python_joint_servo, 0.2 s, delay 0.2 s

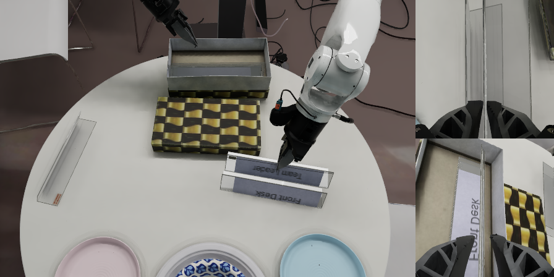R joints -23 -1 -5 -135 20 13 25, 312 -114 167, 35 61 -71, 90 -1 43, 13. L joints 26 -72 -22 -45 13 4 -54, 626 79 74, 35 -32 -88, -88 20 -42, 2. Camera 964 -94 803, -50 1 -87, 2 100 0
right.servo_j([-0.408, -0.014, -0.086, -2.356, 0.357, 0.230, 0.436])
right.gripper.move(0.013)
left.servo_j([0.460, -1.256, -0.391, -0.788, 0.231, 0.069, -0.946])
left.gripper.move(0.002)

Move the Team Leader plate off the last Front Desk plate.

left.servo_j([0.434, -1.206, -0.407, -0.892, 0.218, 0.115, -0.997])
left.gripper.move(0.000)
